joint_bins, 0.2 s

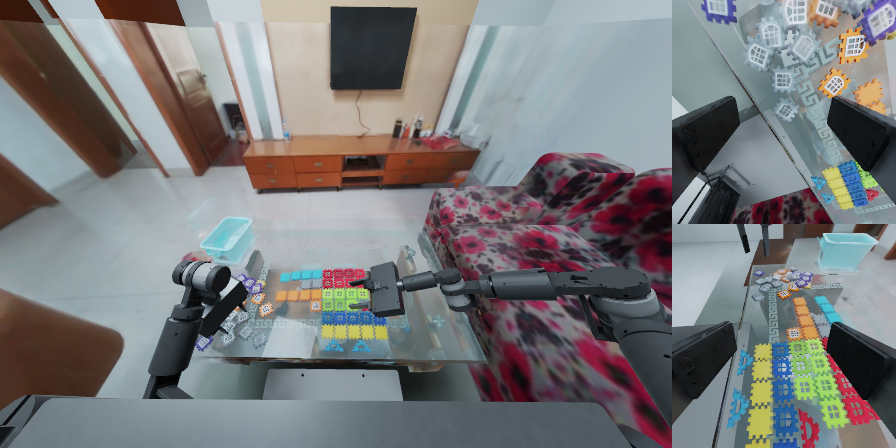R joints 165 -57 -35 89 10 18 -128, 443 -69 218, 6 84 -55, 100 -8 -1, 74. L joints -91 -107 108 -115 18 120 -73, 380 342 153, -1 0 -100, 89 -46 -1, 72. Torso joints 447. Base. Camera 150 -5 846, 71 0 -70, 1 -100 1

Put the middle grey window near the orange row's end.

128 128 128 128 129 128 127 213 128 128 128 128 128 128 128 209 117 128 128 128
